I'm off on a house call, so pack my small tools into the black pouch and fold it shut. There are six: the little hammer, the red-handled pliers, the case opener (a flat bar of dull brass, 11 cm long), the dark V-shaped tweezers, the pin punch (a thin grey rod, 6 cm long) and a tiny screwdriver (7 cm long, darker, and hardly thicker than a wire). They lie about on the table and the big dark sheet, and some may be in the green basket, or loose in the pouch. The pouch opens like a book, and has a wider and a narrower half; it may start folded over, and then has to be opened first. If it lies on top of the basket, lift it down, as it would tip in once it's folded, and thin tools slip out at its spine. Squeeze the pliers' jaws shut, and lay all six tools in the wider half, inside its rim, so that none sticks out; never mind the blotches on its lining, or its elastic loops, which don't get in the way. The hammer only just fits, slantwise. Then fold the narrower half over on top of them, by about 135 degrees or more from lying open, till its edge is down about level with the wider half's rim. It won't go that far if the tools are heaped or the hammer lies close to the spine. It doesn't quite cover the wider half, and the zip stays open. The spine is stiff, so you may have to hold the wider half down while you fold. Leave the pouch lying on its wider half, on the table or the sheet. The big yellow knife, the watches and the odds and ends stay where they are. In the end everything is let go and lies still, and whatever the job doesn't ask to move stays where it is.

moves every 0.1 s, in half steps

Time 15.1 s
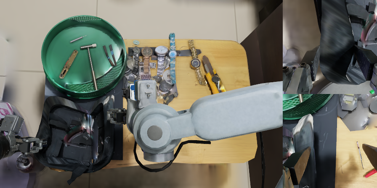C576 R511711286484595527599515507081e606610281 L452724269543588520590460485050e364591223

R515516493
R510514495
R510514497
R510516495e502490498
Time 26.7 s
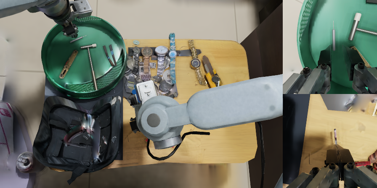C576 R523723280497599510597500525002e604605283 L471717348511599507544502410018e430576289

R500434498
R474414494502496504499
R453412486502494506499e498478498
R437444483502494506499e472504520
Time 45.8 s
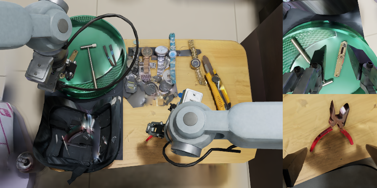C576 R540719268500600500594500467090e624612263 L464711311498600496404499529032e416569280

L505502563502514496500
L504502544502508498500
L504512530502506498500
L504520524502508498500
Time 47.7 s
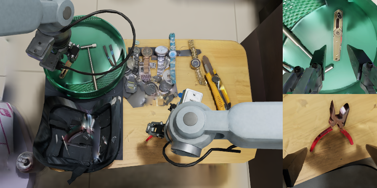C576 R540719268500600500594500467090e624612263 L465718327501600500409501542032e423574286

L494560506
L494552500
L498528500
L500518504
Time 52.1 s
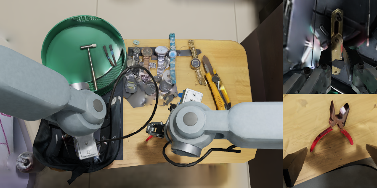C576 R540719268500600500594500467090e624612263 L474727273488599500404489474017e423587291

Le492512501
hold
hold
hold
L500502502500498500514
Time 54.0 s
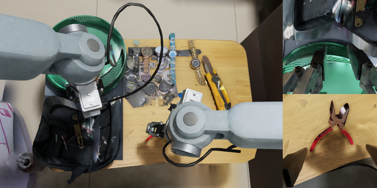C576 R540719268500600500594500467090e624612263 L482711294499600496404498472031e415579285

L521498560496500494500e501522508
L524498578498498494500e505524510
L516498553
L516498549500498496500
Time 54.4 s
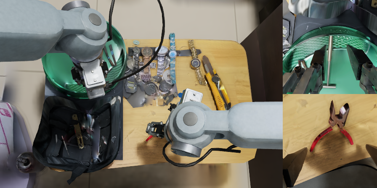C576 R540719268500600500594500467090e624612263 L486711306502600494404500472031e416583287

L521498558496498494500
L524498576499496492500
L516498553
L516498549500498496500
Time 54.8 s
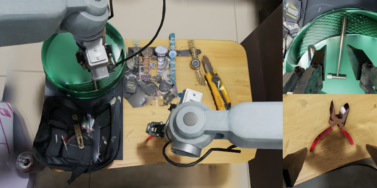C576 R540719268500600500594500467090e624612263 L489711317506600493404504471031e419586289

L521498558496500494500
L521498570498498494500
L514498553
L513504539500498496500
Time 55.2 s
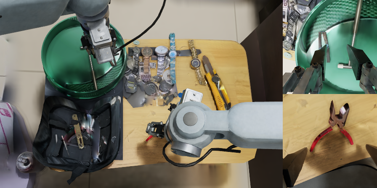C576 R540719268500600500594500467090e624612263 L493711327509599492405507470031e423590291

L513510533498500496500e505534508
L512510529498498496500e503536508
L512508523
L508506521
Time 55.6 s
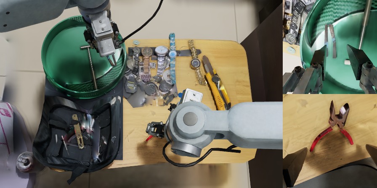C576 R540719268500600500594500467090e624612263 L495714332512599491405508469031e425595293

L509504517500500498500
L507502513
L507502513498500498500
L507504513e498522502
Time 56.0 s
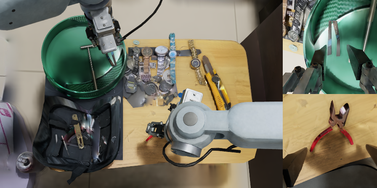C576 R540719268500600500594500467090e624612263 L496714334513599490405509470031e426596294

L505504514e496524502
L505502508
L504498504
L502496502
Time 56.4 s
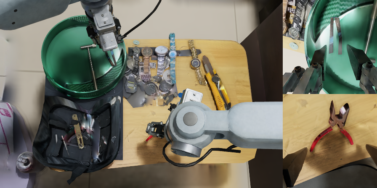C576 R540719268500600500594500467090e624612263 L497715336513599490405509469031e426600294

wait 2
L502528496500498498507
L505558492500498498507
L501570486498496500505
L501546490
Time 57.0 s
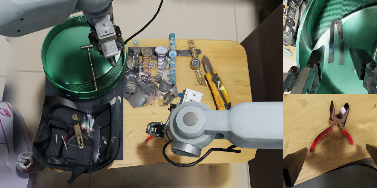C576 R540719268500600500594500467090e624612263 L497725334514598490406510468038e427605295

L500526498
L500514502
L500510500e496516500
L500506500500500500462e494514500
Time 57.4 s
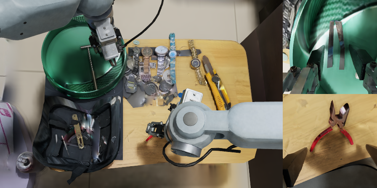C576 R540719268500600500594500467090e624612263 L498728335514599490406510468032e427608295

L500502498500500500462
L500502498500500500474
L500502500500500500480
L500502500500500500480
L500500500500500500480
L496464500
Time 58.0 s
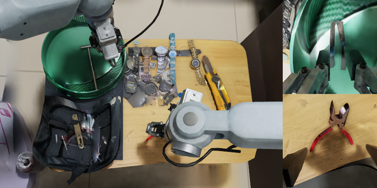C576 R540719268500600500594500467090e624612263 L497727334513599490406509468021e426607295

L496428502
L489400491502498502490
L480396470502496504490
L476436446
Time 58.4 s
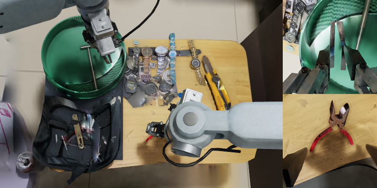C576 R540719268500600500594500467090e624612263 L494710330512599490407508465021e420597292

L477472436502500502490
L472492428
L482492450
L480494452500500502490
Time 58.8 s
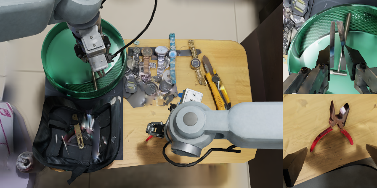C576 R540719268500600500594500467090e624612263 L489708318511599490407507464021e411593288

L475496442502498504490
L471498430
L482496448
L480496452500500502490
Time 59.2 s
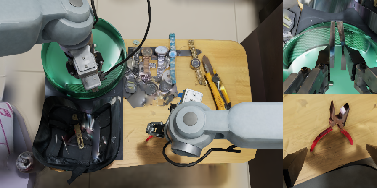C576 R540719268500600500594500467090e624612263 L484708307509599491407505463021e405591284

L474496444
L471498432500500504490
L480498450
L482496450e473500482
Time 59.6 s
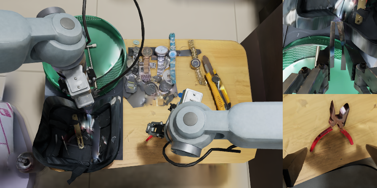C576 R540719268500600500594500467090e624612263 L479708296507599491407503462021e399590280

L474496444500498502490
L471496430
L480498450
L480498450500500502490
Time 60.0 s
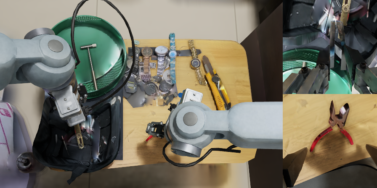C576 R540719268500600500594500467090e624612263 L475708286506599490408502461021e394590275

L474498444502498504490
L471498430
L482498450
L482512454500500502490
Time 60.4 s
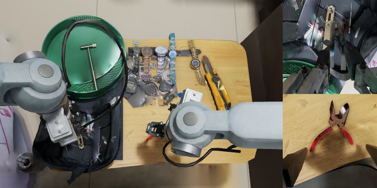C576 R540719268500600500594500467090e624612263 L470708275505599491408501461021e389590271

L478526450502498504490
L475532436
L484520455
L492526477
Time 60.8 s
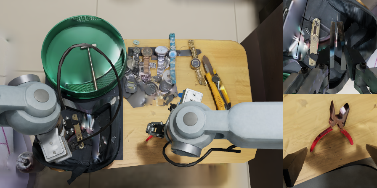C576 R540719268500600500594500467090e624612263 L466713266503600492408499460021e387592269

L498534494500498502490
L497536492
L498530496
L496524496
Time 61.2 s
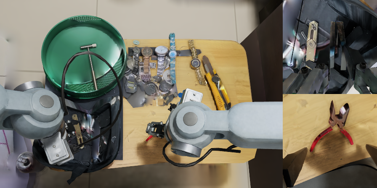C576 R540719268500600500594500467090e624612263 L466720265503600492409499459021e389596272

L498518498
L498514500
L498514500
L498514500
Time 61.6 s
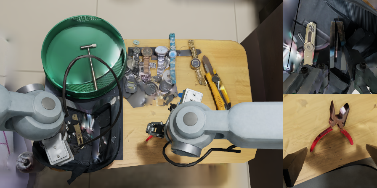C576 R540719268500600500594500467090e624612263 L466724264503600492409499459021e390598273

L498514498
L498512500
L498506500
hold
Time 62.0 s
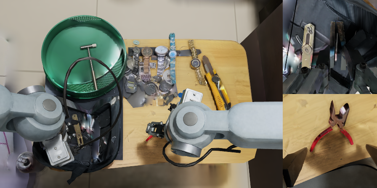C576 R540719268500600500594500467090e624612263 L465725264502600492409499459021e390599274

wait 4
L500500502500500502514
L500500502500500502510
L500500500500500500508
hold
